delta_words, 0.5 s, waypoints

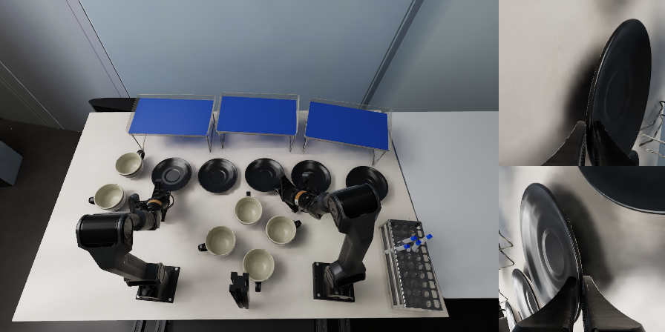R 108 947 456, -47 62 62, 36 78 -51, 5. L -315 943 439, 4 61 79, 5 -80 60, 5. Camera 986, 0 86 50, 100 0 0

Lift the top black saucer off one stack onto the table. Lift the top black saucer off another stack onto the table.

R right 3 down 4 tipnear 1 open 20 L left 2 down 8 near 5 tipnear 2 open 21
